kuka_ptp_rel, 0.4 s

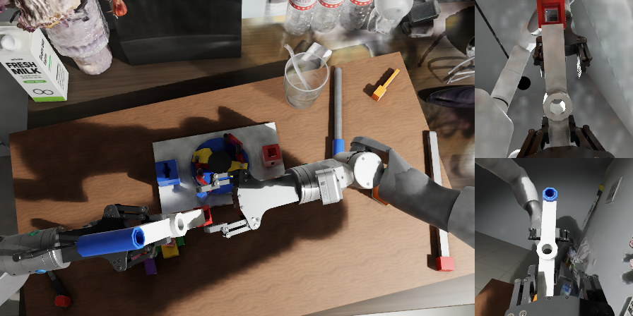R joints 47 43 -83 -82 56 -54 44, 341 19 319, -9 95 29, 93 -2 37, 51. L joints -80 64 119 -95 97 57 59, 319 92 356, -9 -98 18, 96 -3 27, 24. Camera 169 19 1042, 31 -7 -95, -23 -97 0

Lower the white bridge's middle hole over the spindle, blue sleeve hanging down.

R: PTP_REL {A1 -3.32, A2 -2.19, A3 5.63, A4 -0.62, A5 -2.78, A6 3.78, A7 0.74}
R: GRIP(50.4)
L: PTP_REL {A1 2.12, A2 -0.13, A3 -3.58, A4 1.00, A5 3.97, A6 1.34, A7 -1.40}
L: GRIP(12.3)
